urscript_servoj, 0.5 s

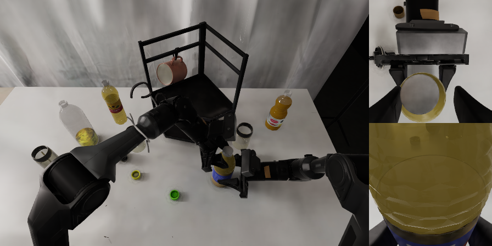R joints 3 118 -45 -91 -66 23, 310 -95 60, 13 90 -41, 99 -15 -1, 64. L joints -38 115 -99 -40 64 76, 305 -86 176, -12 -61 -79, -99 17 3, 56. Camera 2 1 717, 62 5 -79, 5 -100 -3
servoj([0.0518, 2.0553, -0.7858, -1.5854, -1.1586, 0.4096]) # right
rq_move(91) # right
servoj([-0.6698, 2.0139, -1.7302, -0.6949, 1.1151, 1.3326]) # left
rq_move(112) # left

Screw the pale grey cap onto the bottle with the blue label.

servoj([0.0786, 2.0122, -0.6678, -1.4000, -1.1132, 0.3193]) # right
rq_move(194) # right
servoj([-0.6904, 1.9290, -1.6446, -0.6895, 0.9766, 1.2080]) # left
rq_move(109) # left
